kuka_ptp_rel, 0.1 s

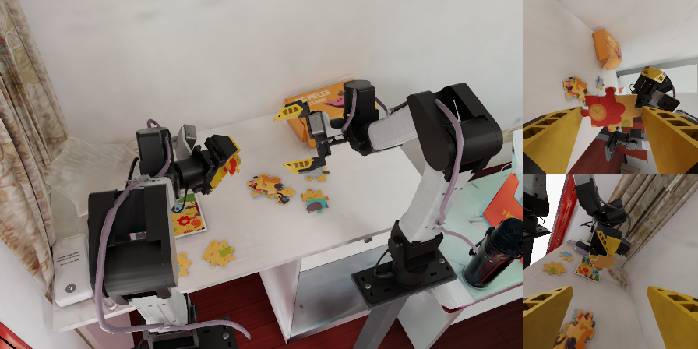R joints 0 90 35 32 -83 -58, 298 -76 186, 12 99 -4, 82 -8 57, 93. L joints -10 82 36 11 55 -46, 307 48 161, 33 -89 -33, -13 -39 91, 75. Camera -301 187 852, 61 -21 -77, -33 -94 0

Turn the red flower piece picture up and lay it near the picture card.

R: PTP_REL {A1 -0.09, A2 -2.31, A3 -0.09, A4 -5.06, A5 2.70, A6 1.82}
R: GRIP(94.0)
L: PTP_REL {A1 0.43, A2 2.35, A3 5.62, A4 -9.94, A5 -4.97, A6 0.20}
L: GRIP(68.3)
